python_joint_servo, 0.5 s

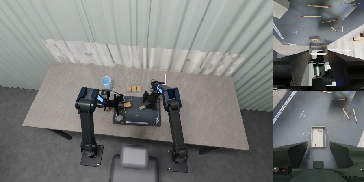R joints 15 151 104 -50 -33 74, 389 -53 34, -26 50 -82, 88 47 0, 51. L joints -3 124 50 10 47 59, 355 104 85, 21 -75 -62, 96 27 0, 36. Camera -100 -21 1161, 48 3 -88, 6 -100 0
right.servo_j([0.257, 2.637, 1.816, -0.877, -0.571, 1.296])
right.gripper.move(0.051)
left.servo_j([-0.060, 2.163, 0.868, 0.183, 0.827, 1.035])
left.gripper.move(0.036)

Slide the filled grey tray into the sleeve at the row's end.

right.servo_j([0.257, 2.665, 1.834, -0.877, -0.574, 1.288])
right.gripper.move(0.043)
left.servo_j([-0.060, 2.164, 0.868, 0.183, 0.827, 1.035])
left.gripper.move(0.026)
